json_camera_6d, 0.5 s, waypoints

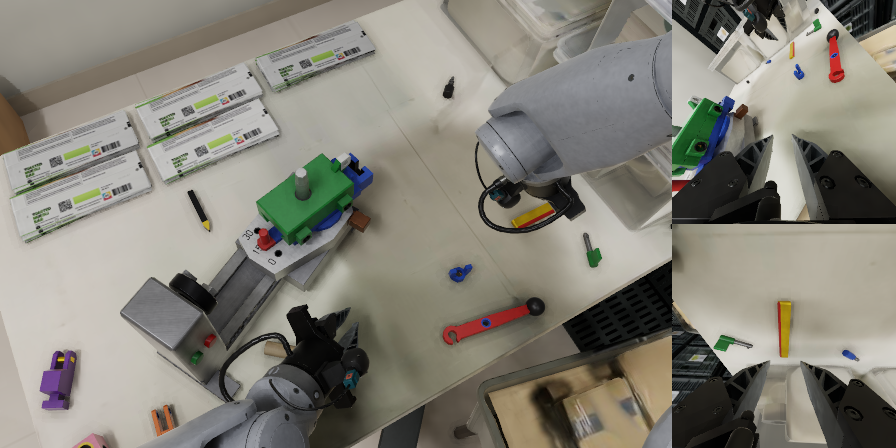R 324 -50 855, 43 20 88, -47 -78 41, 37. L 14 131 776, 40 -41 82, 44 87 22, 22. Camera 809, 0 -46 -89
{"right": {"position": [0.324, -0.050, 0.855], "rotation": [-0.769, 0.590, 0.247, -0.470, -0.783, 0.406], "gripper": 0.037}, "left": {"position": [0.014, 0.131, 0.776], "rotation": [0.804, -0.270, -0.529, 0.438, 0.871, 0.222], "gripper": 0.022}}

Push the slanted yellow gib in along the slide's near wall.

{"right": {"position": [0.338, -0.049, 0.866], "rotation": [-0.769, 0.580, 0.267, -0.456, -0.792, 0.407], "gripper": 0.039}, "left": {"position": [0.014, 0.131, 0.775], "rotation": [0.805, -0.268, -0.529, 0.436, 0.872, 0.222], "gripper": 0.023}}
